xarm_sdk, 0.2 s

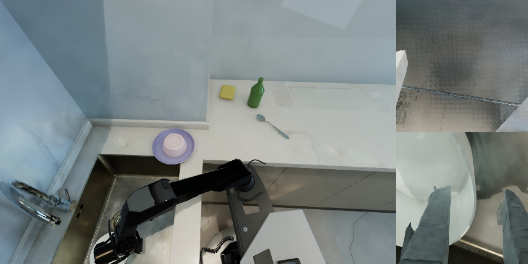R 470 -156 56, 27 -1 -96, -96 1 -27, 36. L 145 330 346, 94 0 -35, -1 -100 -3, 101. Camera 192 -59 964, -8 -59 -80, -99 13 0
right.set_servo_cartesian([469.6, -156.5, 56.0, -164.2, -0.3, -90.9])
right.set_gripper_position(306)
left.set_servo_cartesian([144.8, 330.0, 345.7, -175.6, -69.2, -4.7])
left.set_gripper_position(850)

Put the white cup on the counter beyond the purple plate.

right.set_servo_cartesian([472.1, -156.1, 45.5, -164.2, -0.3, -90.9])
right.set_gripper_position(0)
